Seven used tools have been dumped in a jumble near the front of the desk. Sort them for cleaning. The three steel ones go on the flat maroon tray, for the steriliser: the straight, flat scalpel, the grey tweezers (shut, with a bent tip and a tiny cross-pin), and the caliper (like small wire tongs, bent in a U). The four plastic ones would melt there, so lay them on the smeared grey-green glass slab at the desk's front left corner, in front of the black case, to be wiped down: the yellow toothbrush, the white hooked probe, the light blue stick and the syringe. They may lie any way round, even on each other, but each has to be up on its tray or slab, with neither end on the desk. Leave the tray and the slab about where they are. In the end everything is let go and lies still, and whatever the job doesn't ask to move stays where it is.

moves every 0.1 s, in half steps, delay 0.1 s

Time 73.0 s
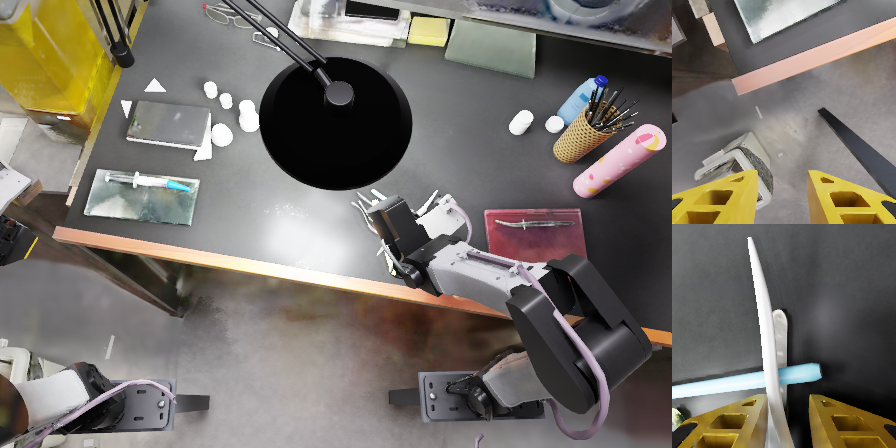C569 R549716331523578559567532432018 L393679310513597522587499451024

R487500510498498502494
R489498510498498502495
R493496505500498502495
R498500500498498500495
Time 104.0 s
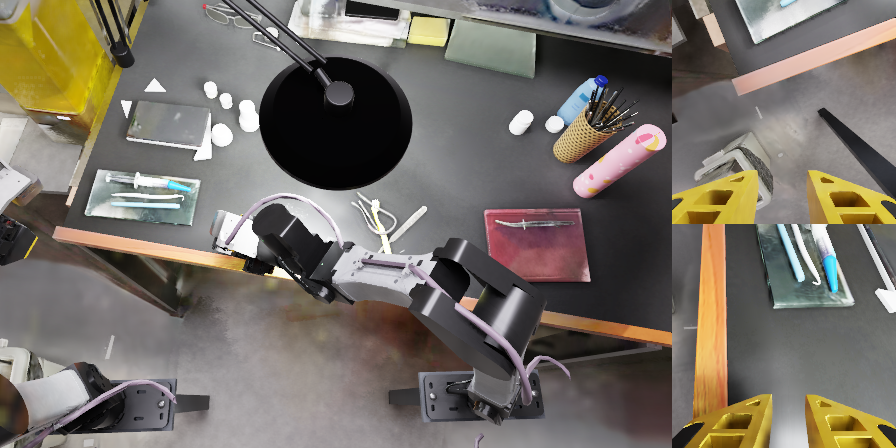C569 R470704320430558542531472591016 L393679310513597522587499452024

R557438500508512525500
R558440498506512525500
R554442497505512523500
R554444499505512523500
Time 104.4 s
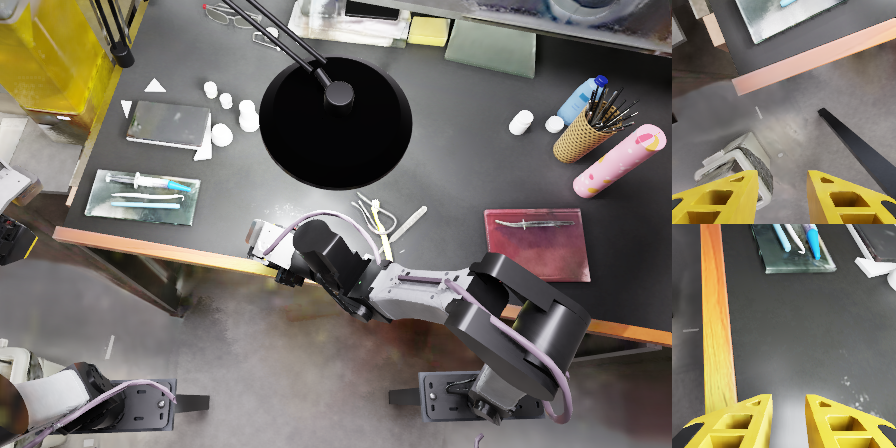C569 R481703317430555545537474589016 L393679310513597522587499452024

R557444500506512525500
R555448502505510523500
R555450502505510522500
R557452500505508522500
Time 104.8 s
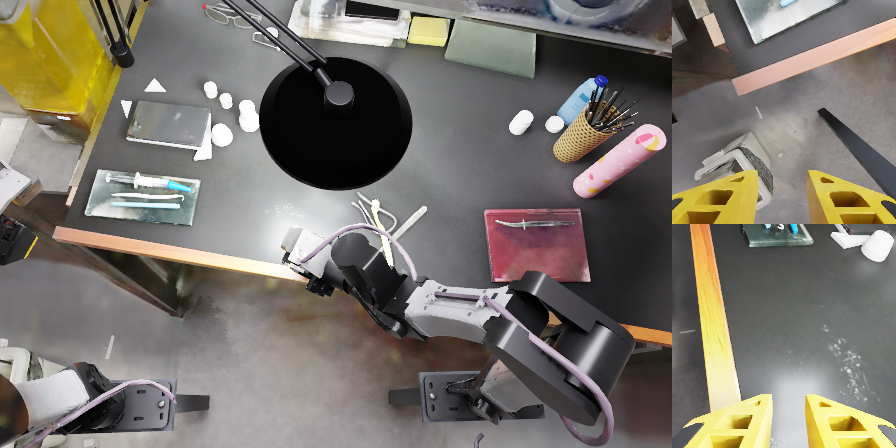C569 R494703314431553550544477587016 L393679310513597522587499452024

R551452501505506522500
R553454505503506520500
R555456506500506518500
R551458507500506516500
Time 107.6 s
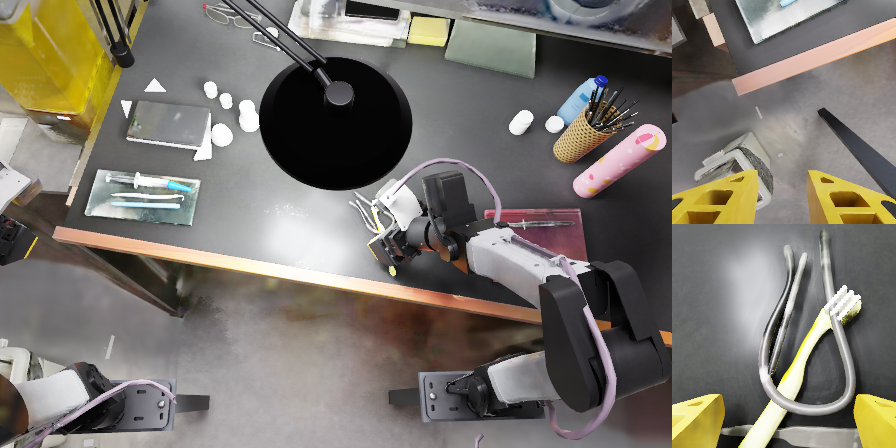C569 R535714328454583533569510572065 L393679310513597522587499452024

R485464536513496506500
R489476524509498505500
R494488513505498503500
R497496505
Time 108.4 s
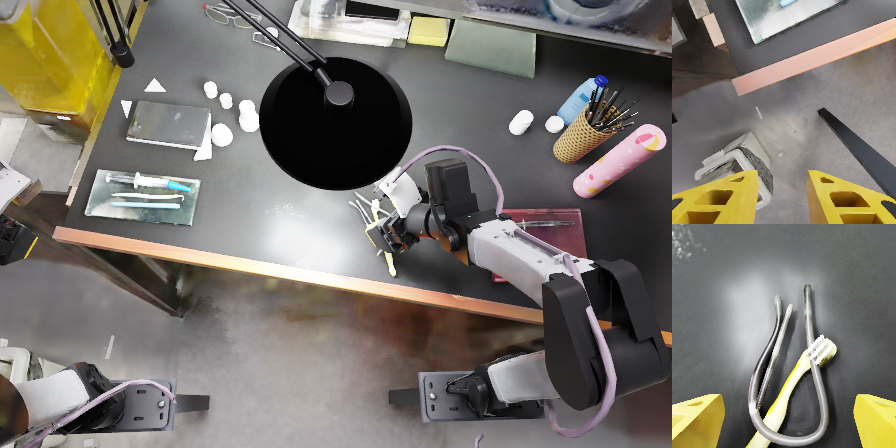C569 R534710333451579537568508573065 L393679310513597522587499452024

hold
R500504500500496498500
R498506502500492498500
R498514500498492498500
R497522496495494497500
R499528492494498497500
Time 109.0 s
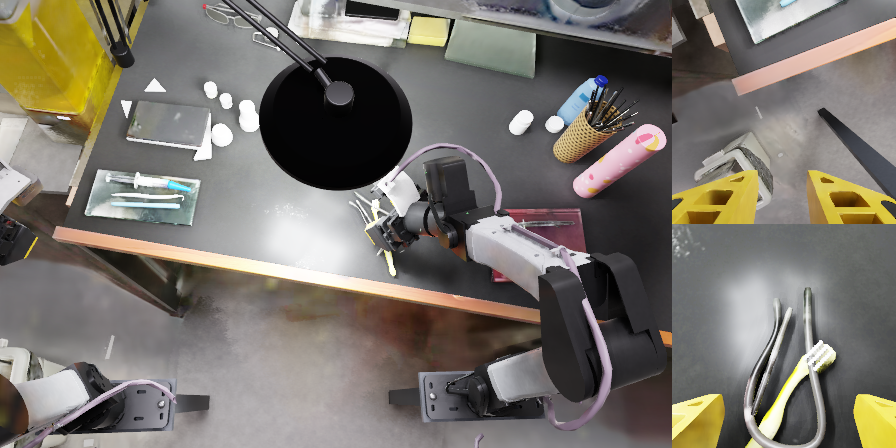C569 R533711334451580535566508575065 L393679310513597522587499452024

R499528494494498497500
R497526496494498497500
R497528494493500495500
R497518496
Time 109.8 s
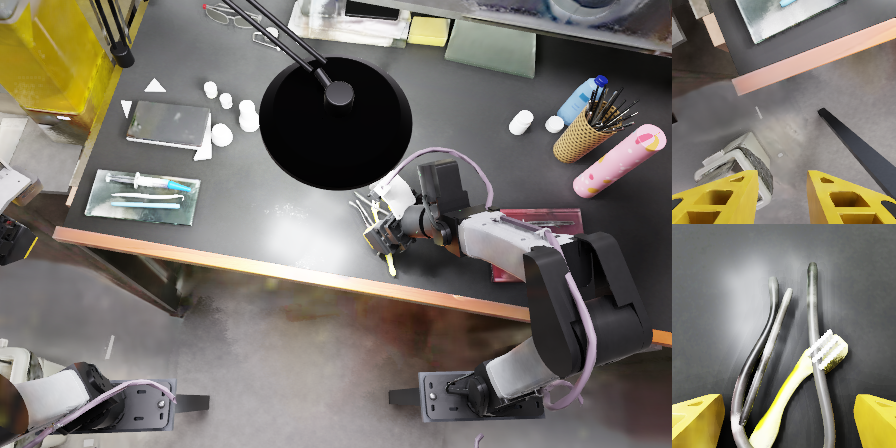C569 R533716333452582531565510575065 L393679310513597522587499452024

R501508494
R501508494497500496495
R501508494497500496495
R501506494498500498494
R499506494498500498494
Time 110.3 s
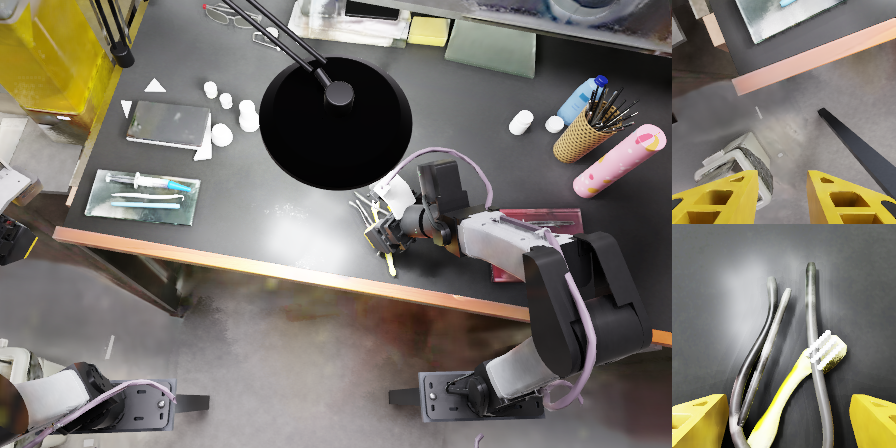C569 R533717334452582532565509575059 L393679310513597522587499452024

R499506494498500498494
R501506494498500500494
R501506494498500500494
R501504494496500501494
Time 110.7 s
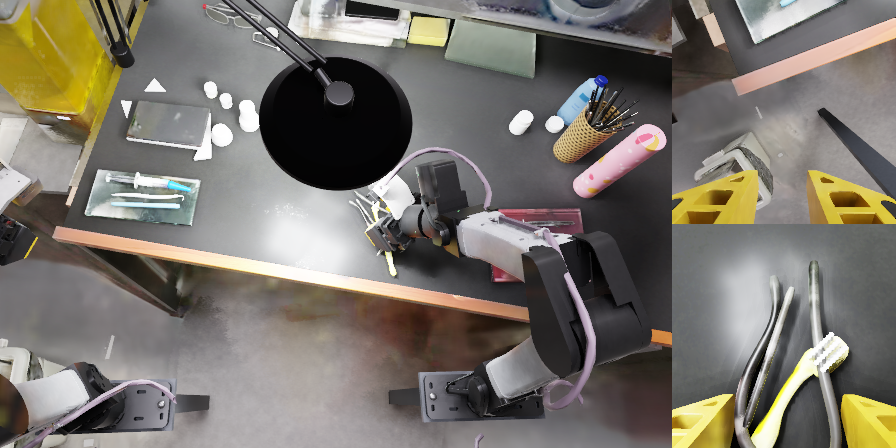C569 R533717334453582532565508575051 L393679310513597522587499452024

R501504494496500501494
R501504494498500500494
R501504494498500500495
R501504494498500500495
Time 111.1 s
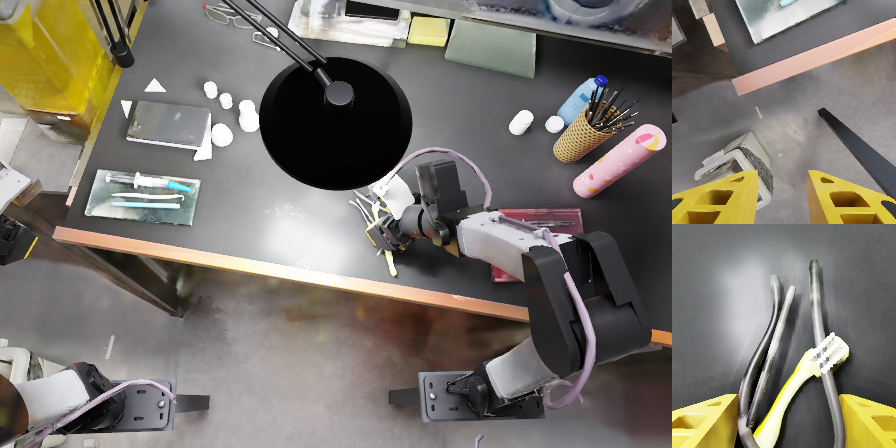C569 R533717334453582532565508575048 L393679310513597522587499452024

R499492496500500502507
R499482496505500503500
R501468494507500505500
R501456492509500507500
R509438479513500508500
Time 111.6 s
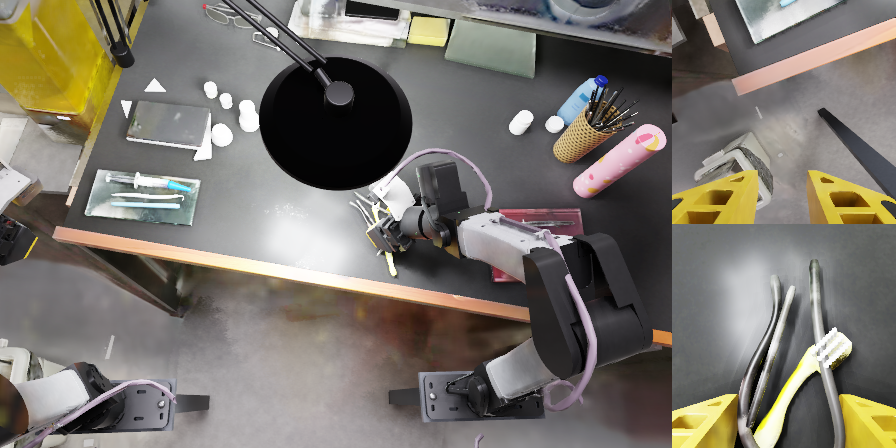C569 R534716332453583531565509575048 L393679310513597522587499452024

R514424470515500508500
R520414457515500508500
R524412454515500508500
R517436475513500508500
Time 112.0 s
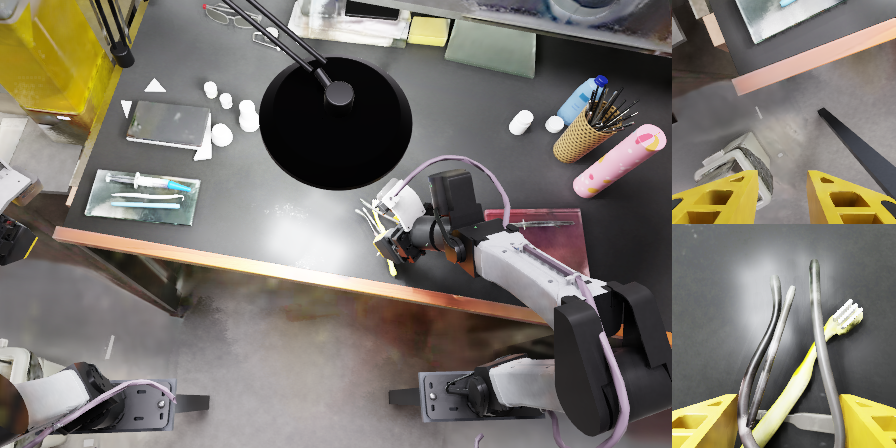C569 R536706323452581533565508575048 L393679310513597522587499452024

R507460495513498506500
R503480504509498505500
R504484501506498503500
R505484503506498503500
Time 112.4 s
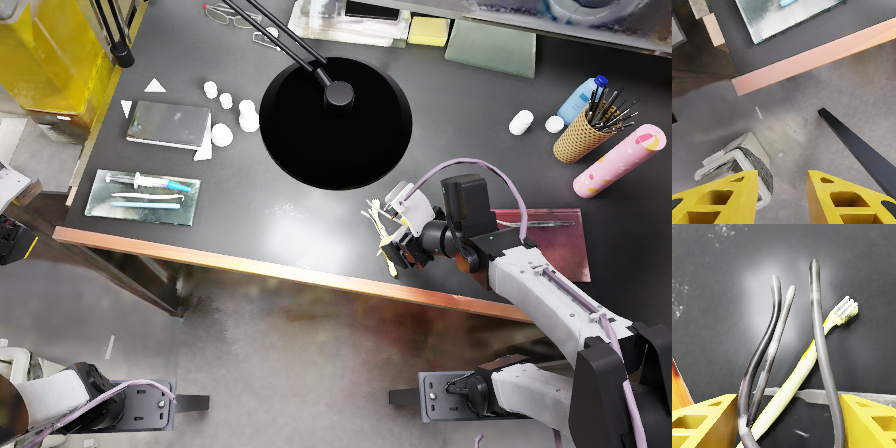C569 R537703322450579535565508575048 L393679310513597522587499452024

R505484503508498503500
R501484504508498503500
R500488502506498501500
R500494502
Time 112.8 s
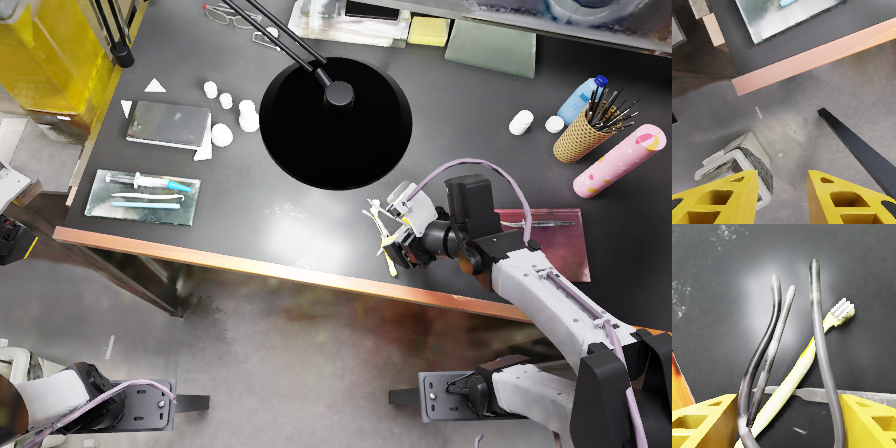C569 R537701322449578536565507576048 L393679310513597522587499452024

R500498502
hold
hold
R525498503502516500500
R551498503502532500500
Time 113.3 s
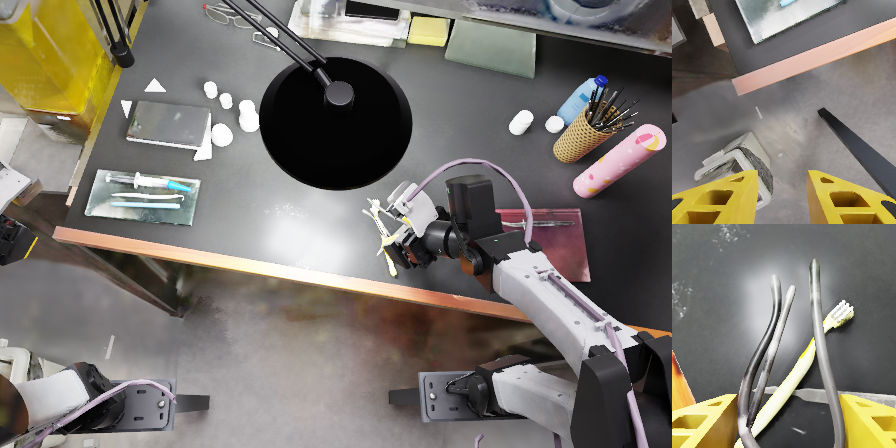C569 R538701322449578538565506576048 L393679310513597522587499452024

R567500503500546500500
R570502506500554500500
R566504507498556498500
R563506505496558499500
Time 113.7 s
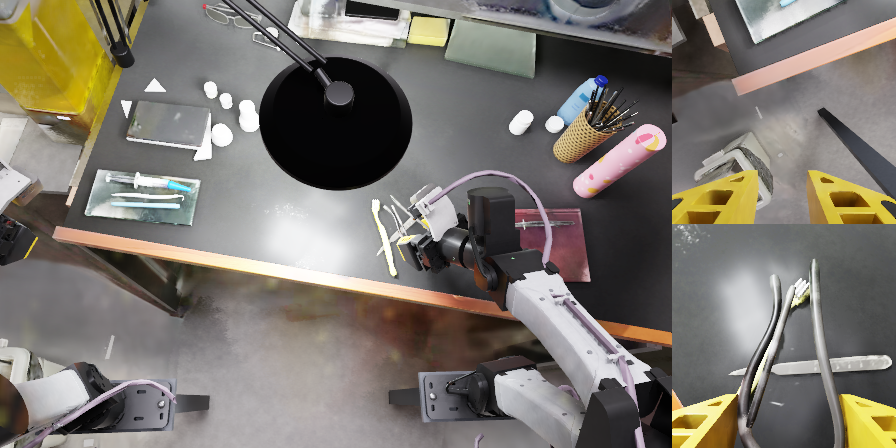C569 R547700322457576549580505560048 L393679310513597522587499452024

R560506508498560498500
R556506508498562498500
R555506506498564498500
R555506506498564498500
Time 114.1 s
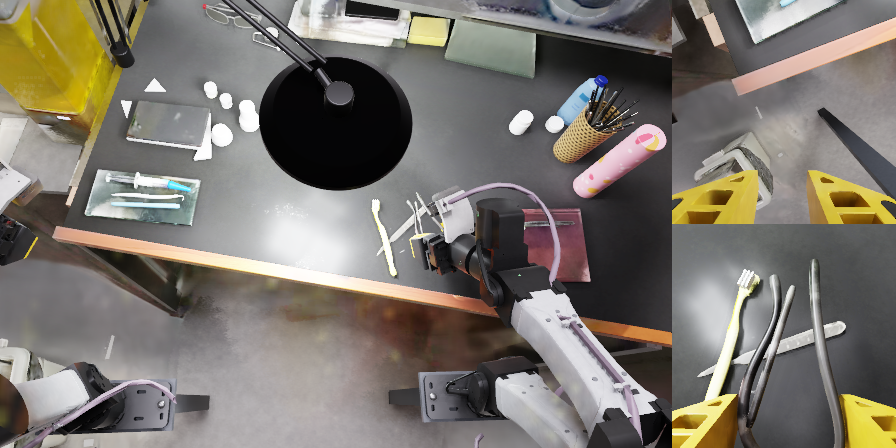C569 R554701322470576558591506541048 L393679310513597522587499452024

R559504506500564498500
R563504505500564498500
R567504505499564496500
R569502503501564496500
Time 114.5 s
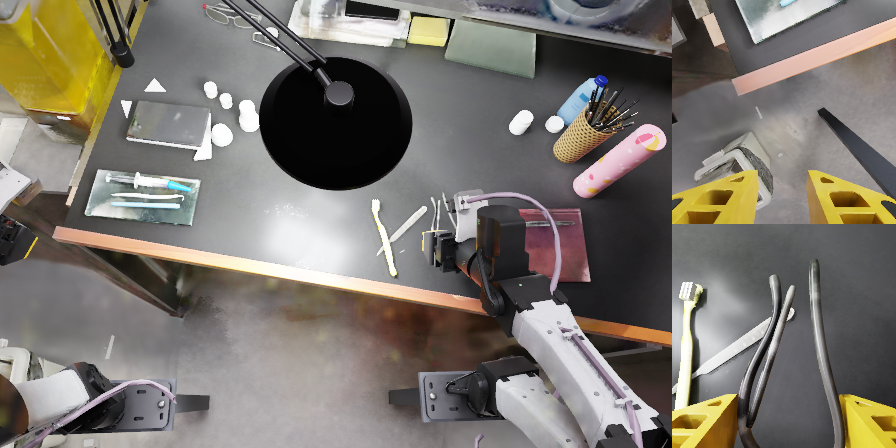C569 R562701323488576564599506511048 L393679310513597522587499452024

R573504500501564496500
R575504500501564496500
R574504498499564496500
R576504497499564496500
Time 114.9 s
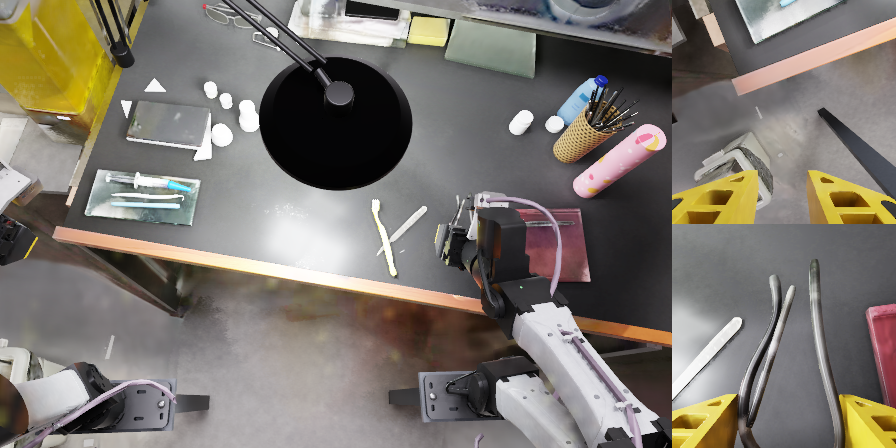C569 R570701323505575565599506485048 L393679310513597522587499452024

R576506495499566494500
R574504498499566494500
R572500498501566494500
R571492502505566493500
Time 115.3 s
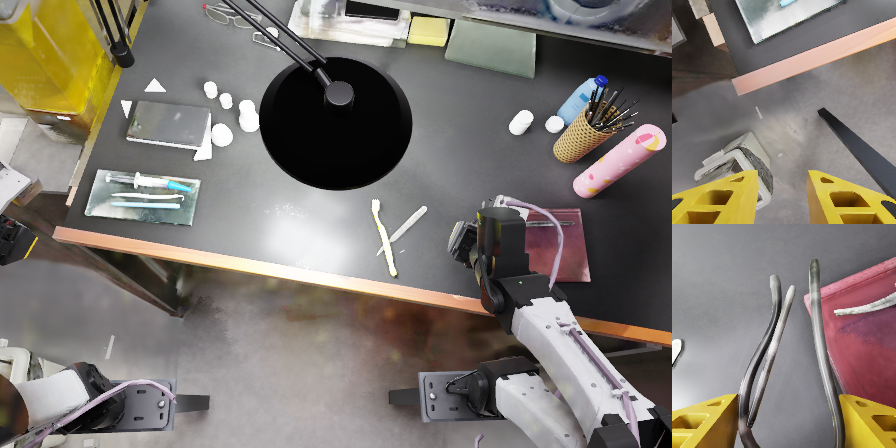C569 R579705321523578559591505458048 L393679310513597522587499452024

R574482508507566493500
R576478512509566491500
R578480511509566491500
R580482509509564491500
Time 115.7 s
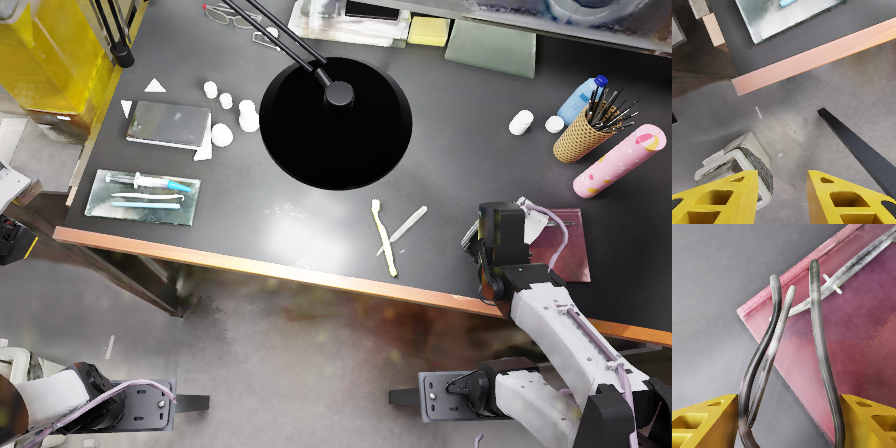C569 R586706321537578550578504437048 L393679310513597522587499452024

R576486508509564489500
R572490508509562489500
R566500507505550489500
R561506506503538492500
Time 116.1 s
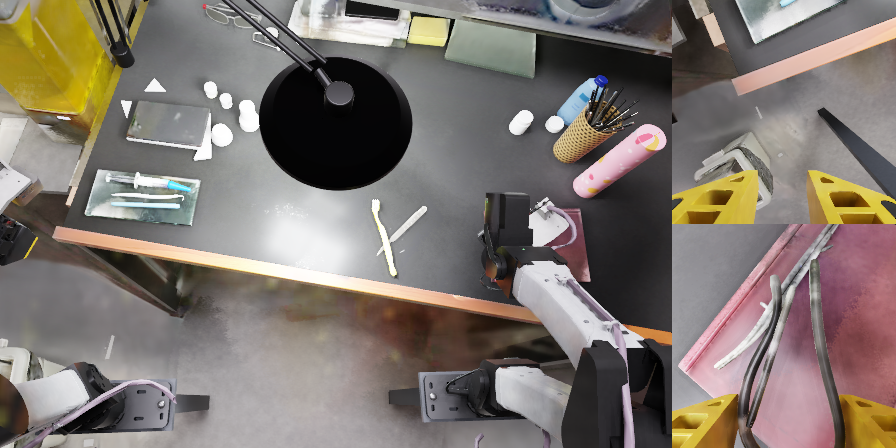C569 R597708321551578536556502417048 L393679310513597522587499452024

R552506509501526492500
R544504512501518492500
R534498513501514492500
R524498515501510492500
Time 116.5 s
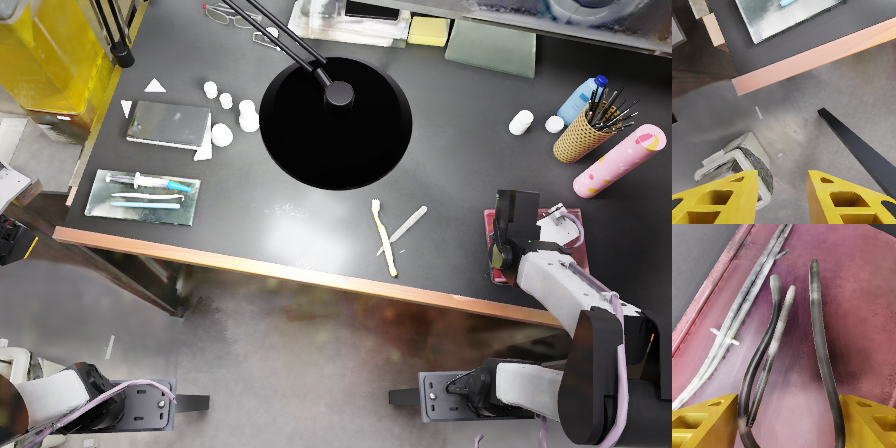C569 R602712319554579530547501412048 L393679310513597522587499452024

R517498518499506492500
R514500516499506492500
R514500516501506492500
R515498518501506492500
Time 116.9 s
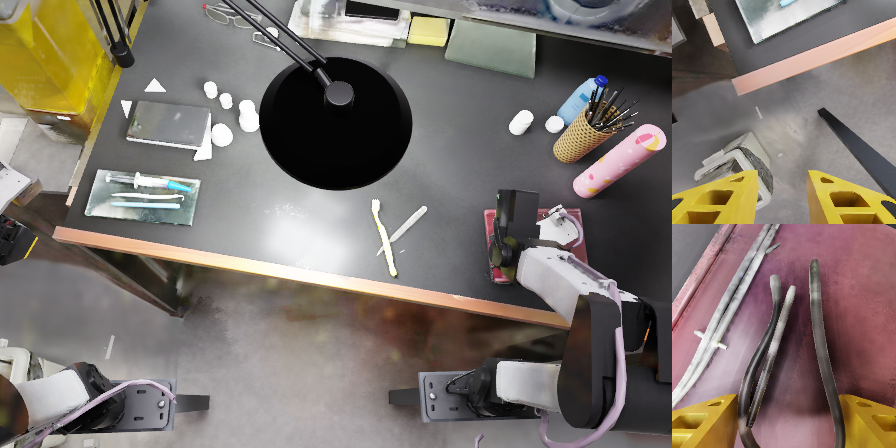C569 R603714319554579528547499412048 L393679310513597522587499452024

R514498514501506494500
R514496514501506494500
R514496512501504494500
R512496512499504494500
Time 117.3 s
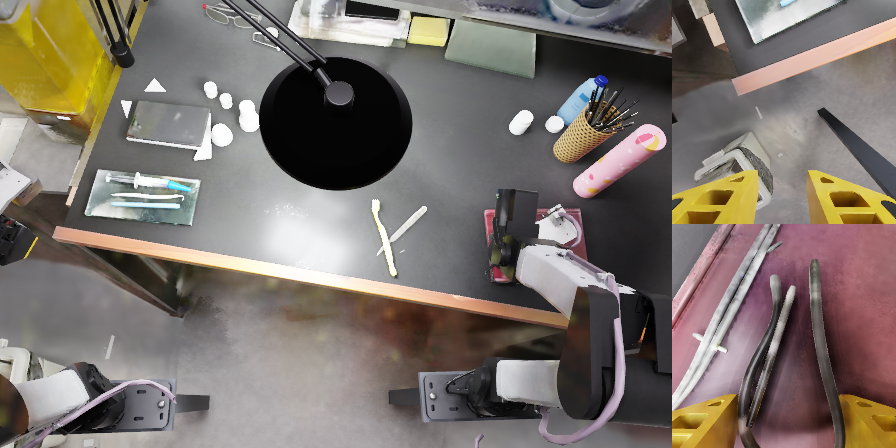C569 R603715320554579528546499411048 L393679310513597522587499452024

R512496511499504494500
R512496511499504494500
R511496509499504494500
R511496509499504494515
R509496507499504494515
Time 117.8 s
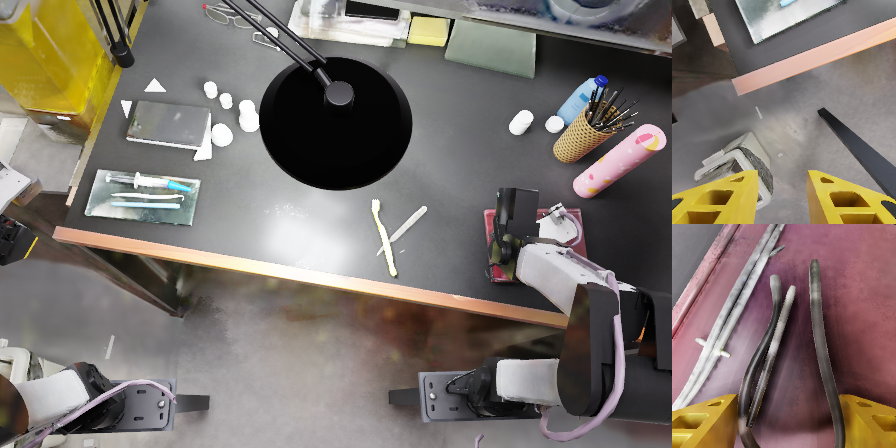C569 R603715321555579528546499411055 L393679310513597522587499452024

R506496503499502494508
R504496501
R504498499
hold
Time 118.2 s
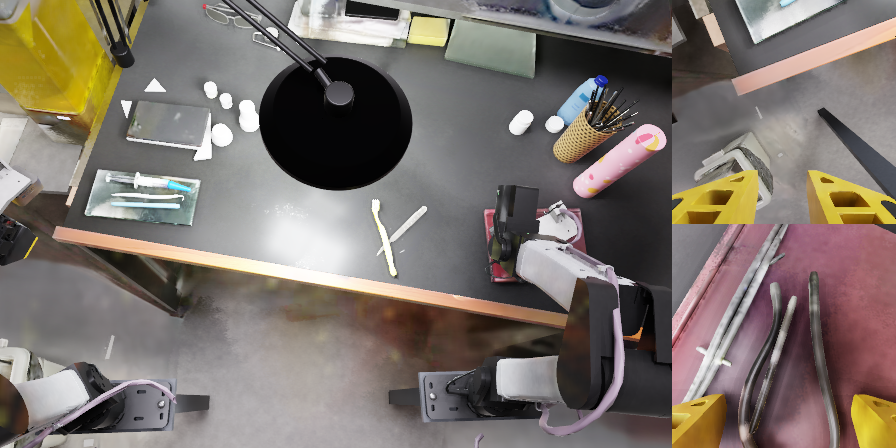C569 R604715321556578527545498411063 L393679310513597522587499452024

hold
hold
hold
hold
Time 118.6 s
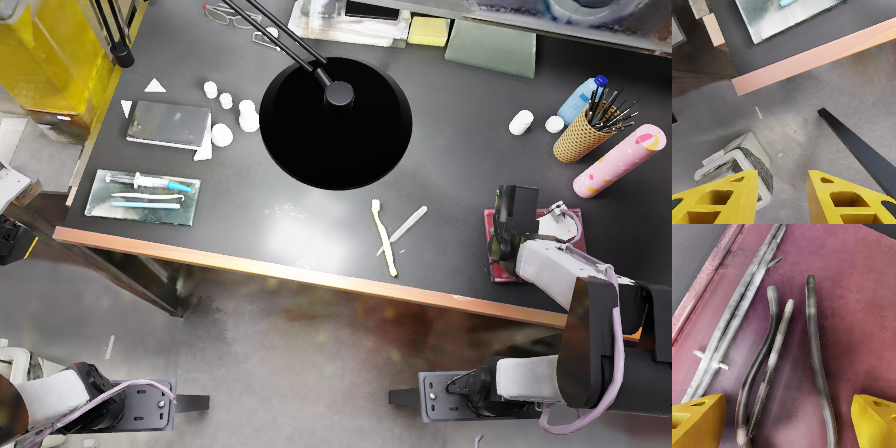C569 R605715321557578526545498411063 L393679310513597522587499452024

R498480502506500497500
R500464502513500494500
R496440503517500494500
R490428497517500494500
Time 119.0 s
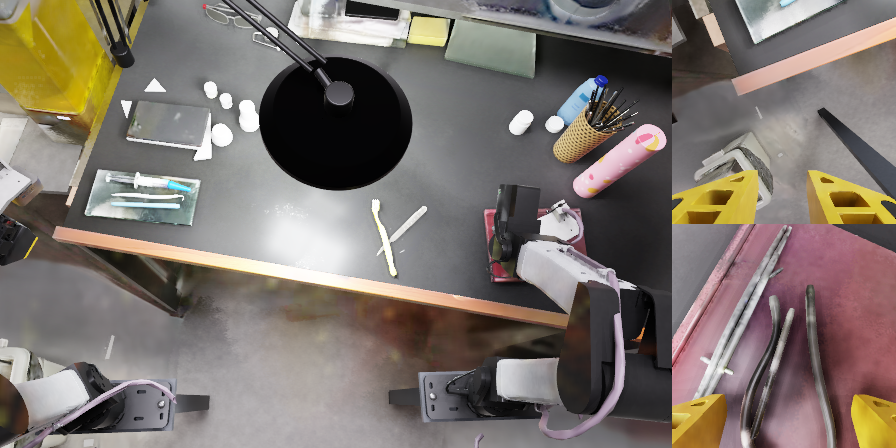C569 R605710322559575530545501411063 L393679310513597522587499452024

R471442492510488497500
R455450496510476497500
R435470495508464499495
R419490485502456498495
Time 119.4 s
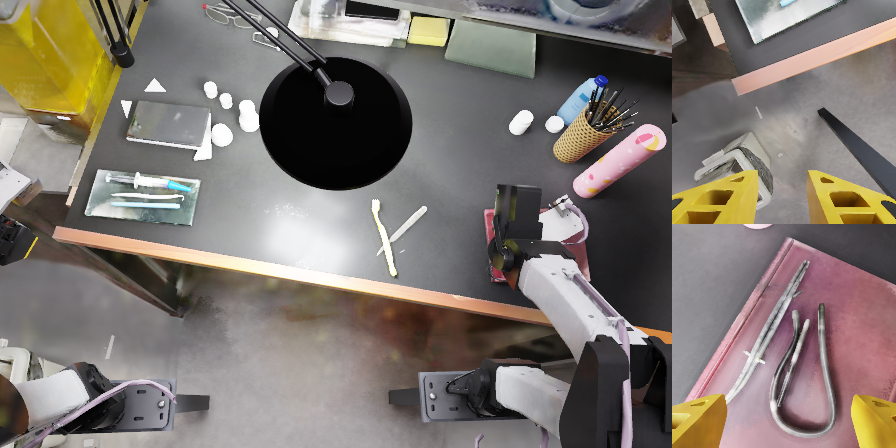C569 R599700323557571542554507416061 L393679310513597522587499452024

R438512476494466499500
R442516478492464499494
R436516477492460499495
R420518477494450499494
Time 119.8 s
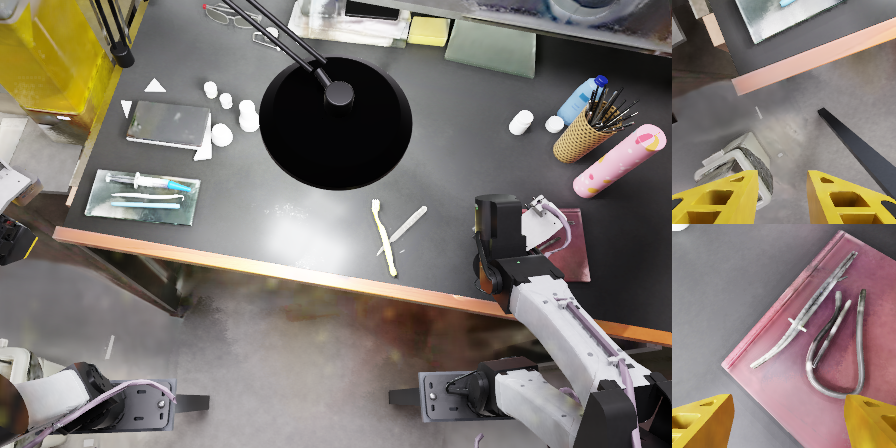C569 R588700322549569553569506428053 L393679310513597522587499452024

R414518478494448499495
R412522476494446499494
R410520478496446501495
R410520478496446501494
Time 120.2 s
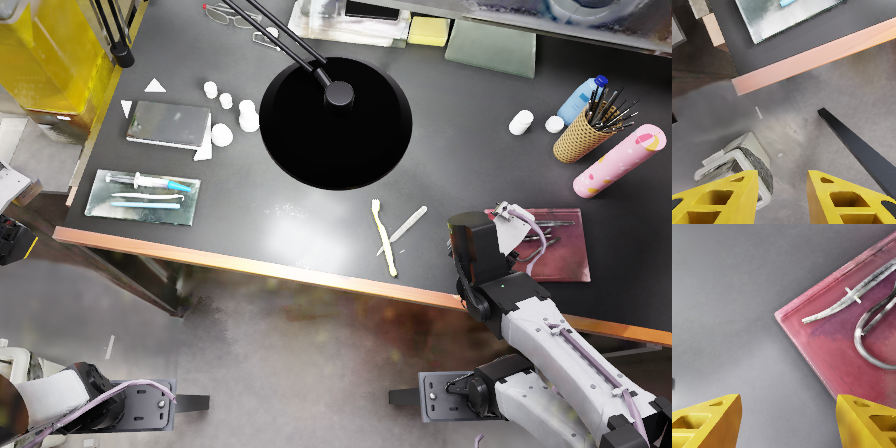C569 R574700320534568565586505450045 L393679310513597522587499452024

R410522478496446501495
R414524478494446501500
R418526477494446501500
R414526476494444499495
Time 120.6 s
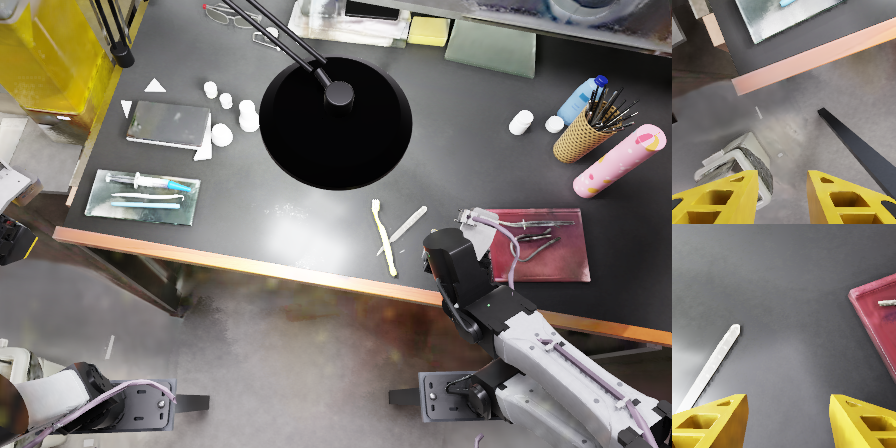C569 R561701319516567573597505474040 L393679310513597522587499452024

R412530474494442499495
R438528476494458499494
R446534473492462497494
R448534475492464497494
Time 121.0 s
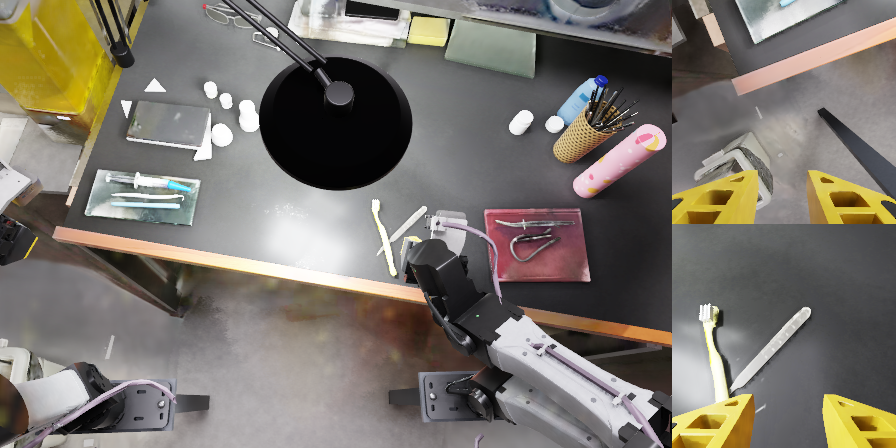C569 R549702318500566575600505496031 L393679310513597522587499452024

R446534475492464497494
R458532476492470497500
R468538476489476495500
R477540477487480496500
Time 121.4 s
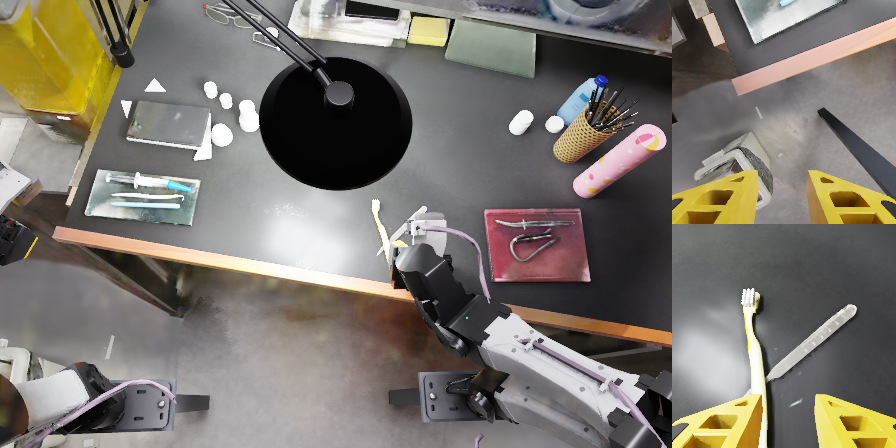C569 R542703318490566575600504509025 L393679310513597522587499452024

R483542476485484496500
R485536478486484498500
R483534480488486498500
R483532480488486500500
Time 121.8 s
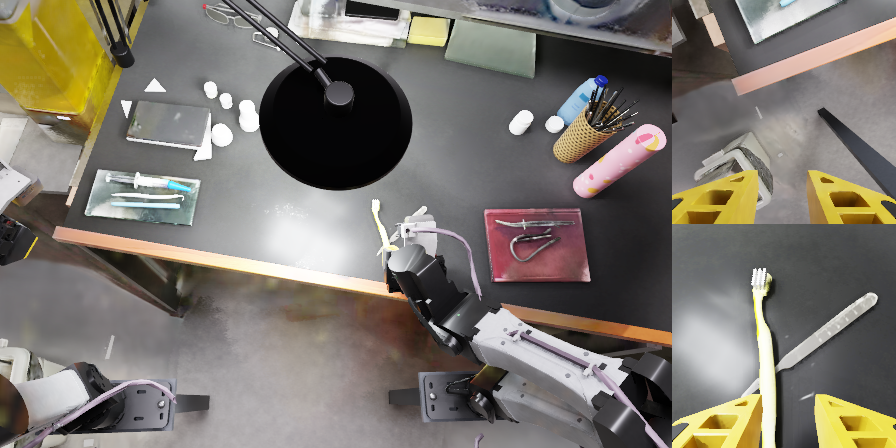C569 R540707317489569571599502513025 L393679310513597522587499452024

R481530482488486500500
R483524482490486499500
R486518484492488501500
R488510486494490503500
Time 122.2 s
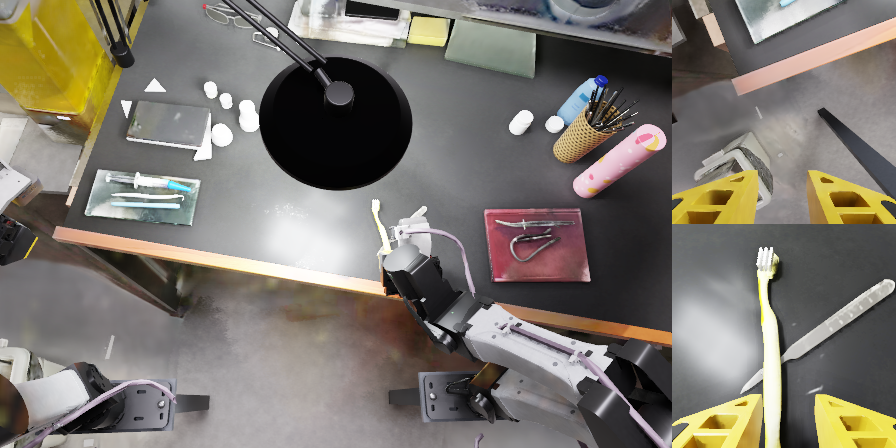C569 R539710316489572569599500516025 L393679310513597522587499452024

R490510487494492503500
R490510487494492503500
R490510487494492503500
R492508489496492503500
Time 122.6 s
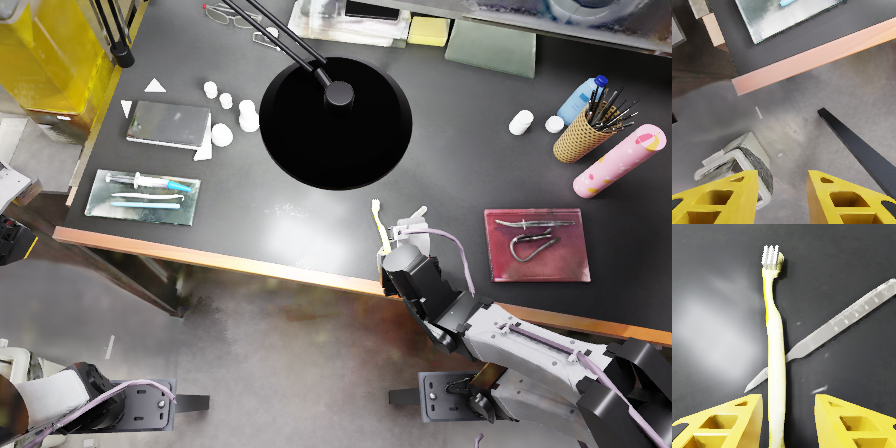C569 R539710316487572568598501517025 L393679310513597522587499452024

R497508490
R501508492
R501504494
hold
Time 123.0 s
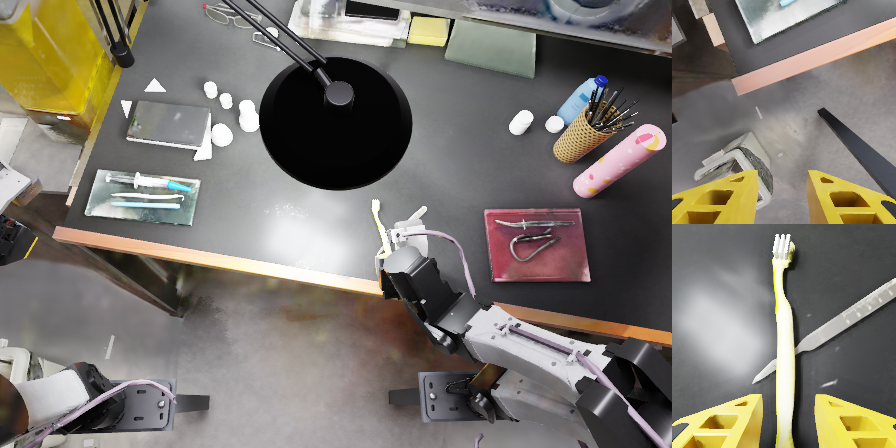C569 R538712314485573567598502520025 L393679310513597522587499452024

hold
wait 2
R496502503500504500500
R493504505498506498500
R495512507495506497500
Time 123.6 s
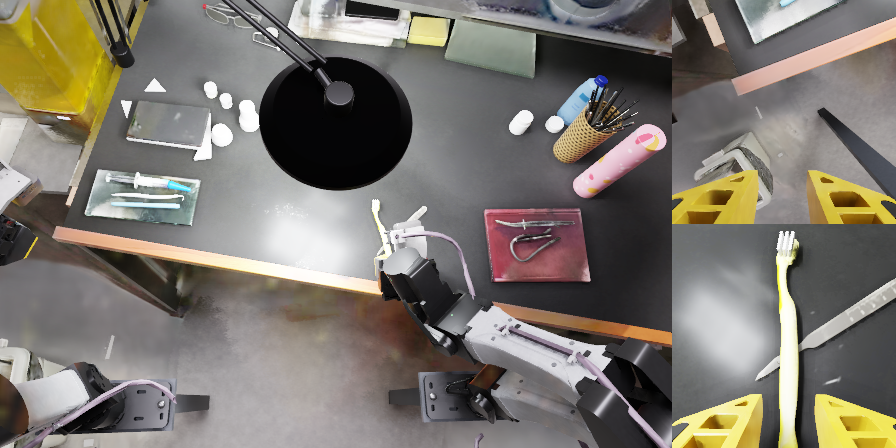C569 R537712314484574566598502521025 L393679310513597522587499452024

R497514510495508497500
R496510515498506498500
R492506517498506500500
R493506519498506500500
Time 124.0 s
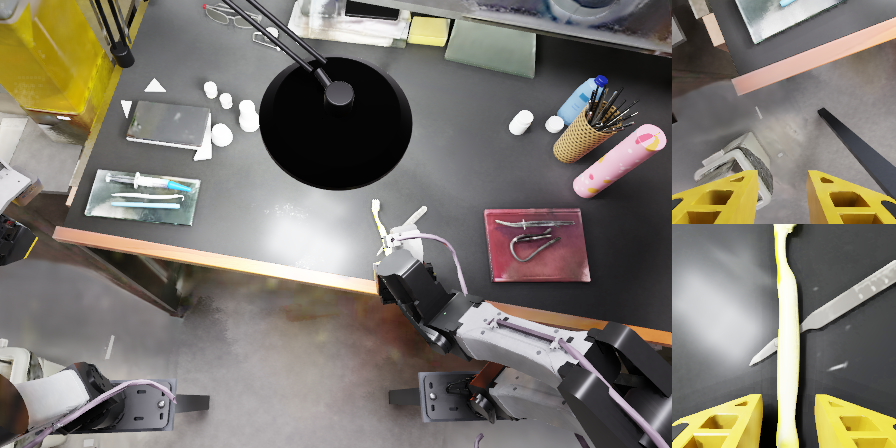C569 R538717312487577562598499521025 L393679310513597522587499452024

R493508519498506498500
R492506517
R495508511
R499508506
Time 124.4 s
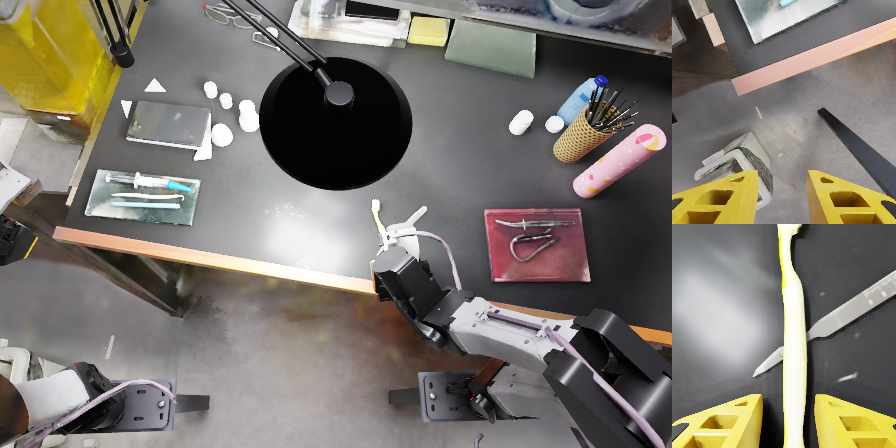C569 R537717314487577563598499520025 L393679310513597522587499452024

R501508506496504499500
R503508506496506499500
R503508506
R502508502496504499495
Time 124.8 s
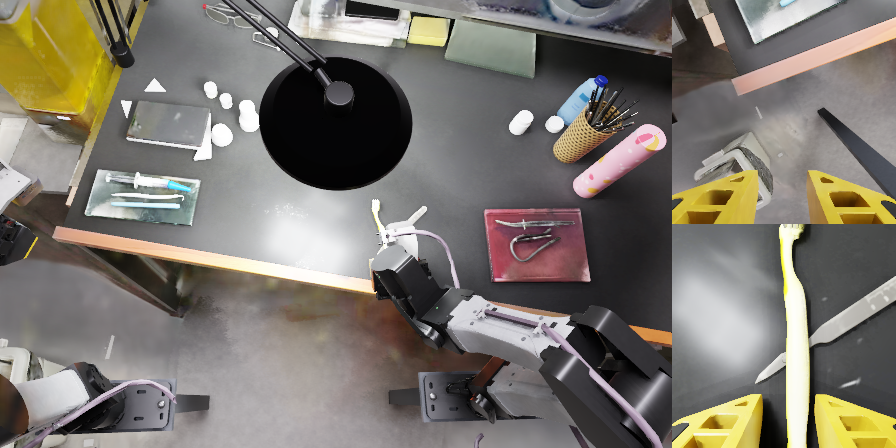C569 R536717315488577563598499520025 L393679310513597522587499452024

R504506499496502499495
R506506499498502498494
R506506499498502498494
R508506499498502498494
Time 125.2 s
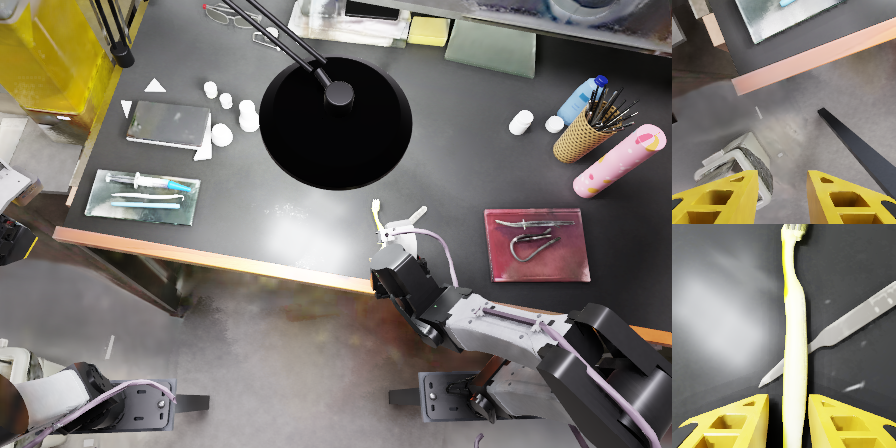C569 R536717315487577563598500520016 L393679310513597522587499452024

R508506499498502498494
R508506497498502498495
R508506497498502498495
R506506497498502498495
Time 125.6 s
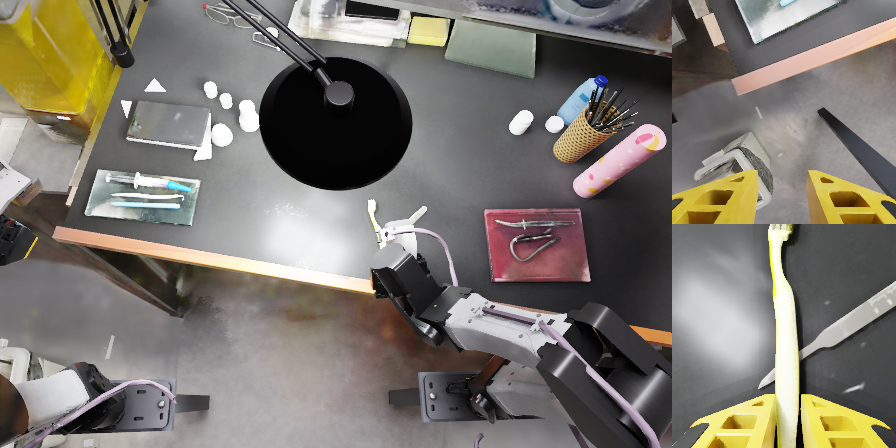C569 R536717315488577563598500519011 L393679310513597522587499452024

R506506497498502498495
R506492499502502502507
R504478499506502503500
R504460499511502507500
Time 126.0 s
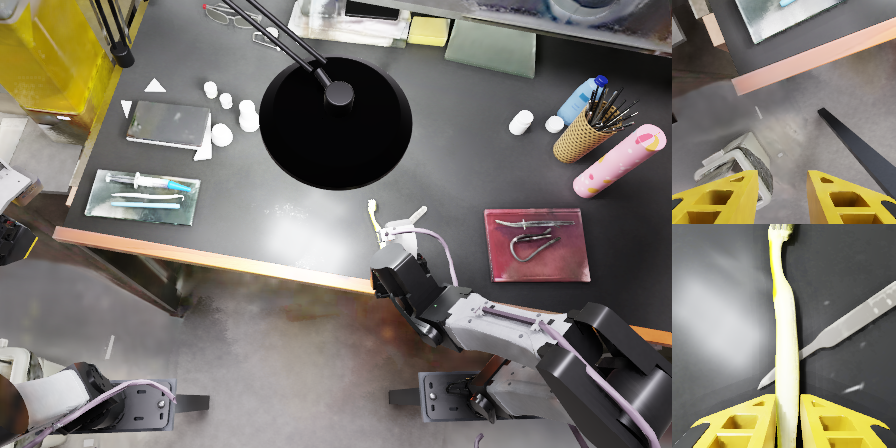C569 R536717315488577562598500519011 L393679310513597522587499452024

R501444504516502510500
R499414506520500511500
R499392504517500510500
R491408511517502510500
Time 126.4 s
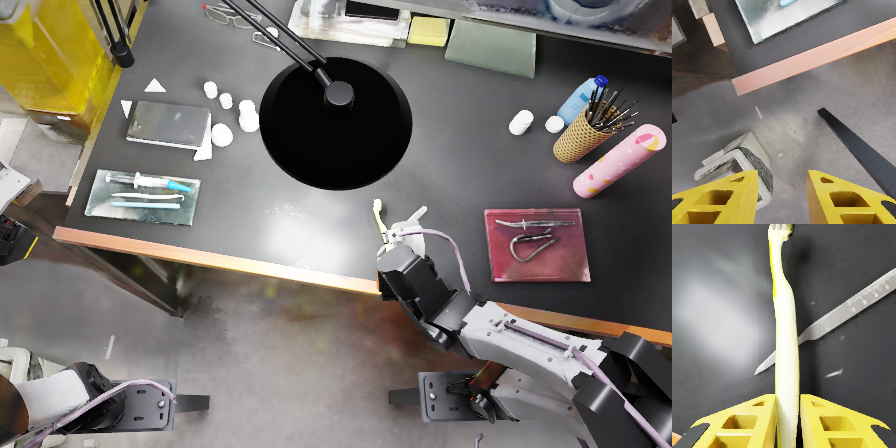C569 R538712312488577563598500519011 L393679310513597522587499452023

R479424525522502513500
R485452522515502508500
R488464516513502506500
R488462516513500506500
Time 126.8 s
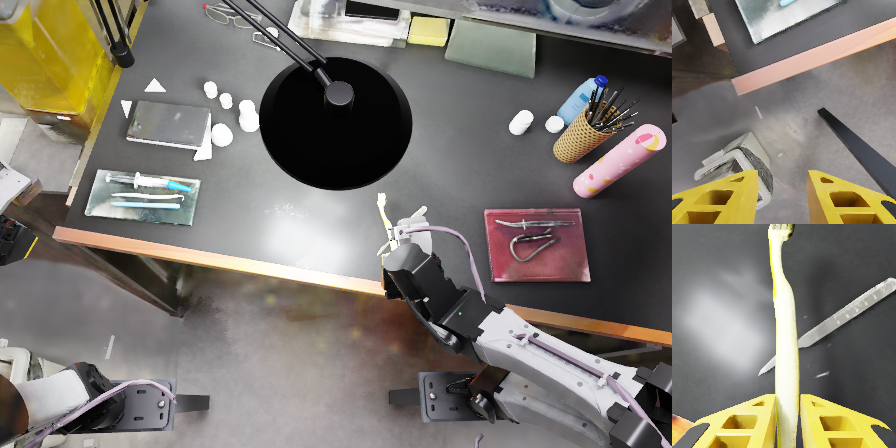C569 R538706313486575565598502519011 L393679310513597522587499452023

R488462516513500506500
R488466516511500507500
R491478509509500505500
R495490505
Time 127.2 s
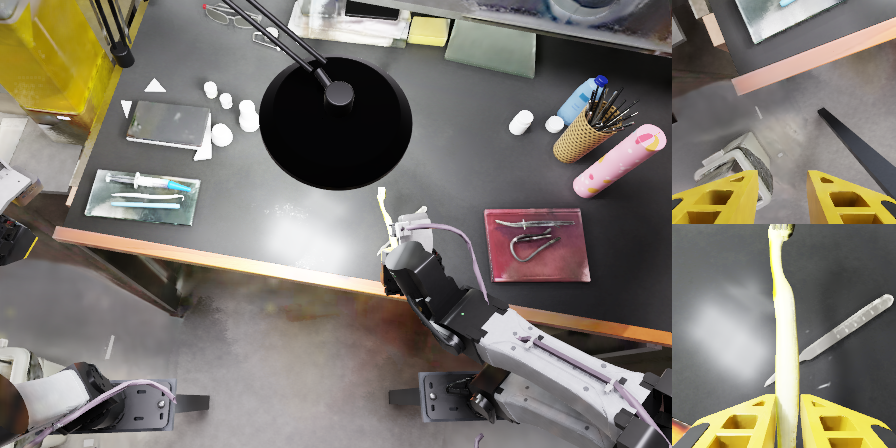C569 R537702315485571568598503518011 L393679310513597522587499452023

R496494503
hold
hold
hold
hold
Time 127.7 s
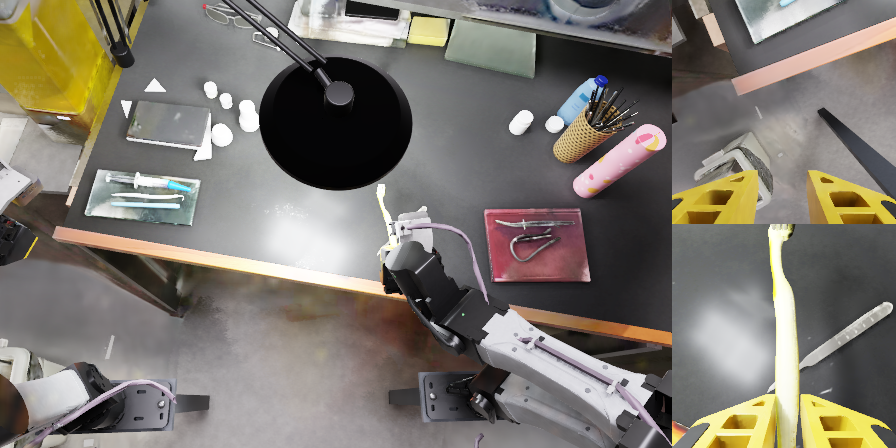C569 R537701315485570570598504518011 L393679310513597522587499452023

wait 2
R469502496500492498500
R440502492502484498500
R434504493502484498500
R432506493501482496500
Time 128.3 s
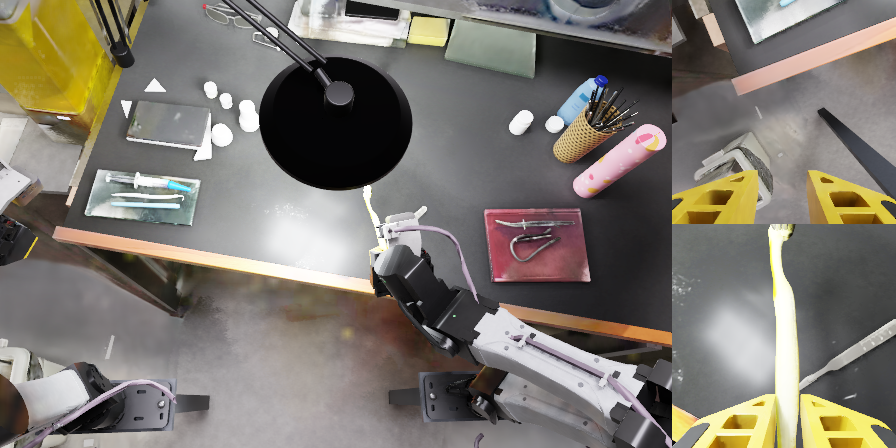C569 R529701314478569569596503527011 L393679310513597522587499452023

R429506496501478496500
R429506496501476494500
R425506498501472492500
R419508499501470492500
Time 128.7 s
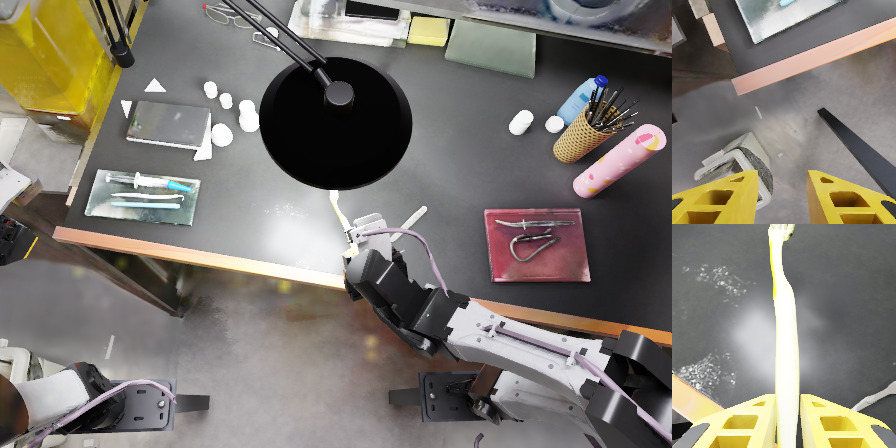C569 R518701313472568568593502536011 L393679310513597522587499452023

R421510499499470492500
R419512499499468492500
R413512500499466492500
R415512500497466492500
